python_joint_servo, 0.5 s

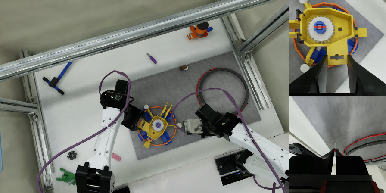R joints 28 82 44 -53 -1 -49, 178 -239 44, 0 -1 -100, 98 -22 0, 8. L joints -27 120 100 -78 18 -67, 283 73 104, -25 -22 -94, -67 74 0, 37. Camera 233 70 956, 18 -5 -98, -28 -96 0
right.servo_j([0.493, 1.430, 0.773, -0.924, -0.013, -0.858])
right.gripper.move(0.008)
left.servo_j([-0.467, 2.102, 1.739, -1.358, 0.315, -1.174])
left.gripper.move(0.037)

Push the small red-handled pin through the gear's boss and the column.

right.servo_j([0.570, 1.535, 1.068, -1.109, -0.018, -0.337])
right.gripper.move(0.000)
left.servo_j([-0.467, 2.102, 1.739, -1.358, 0.315, -1.170])
left.gripper.move(0.000)
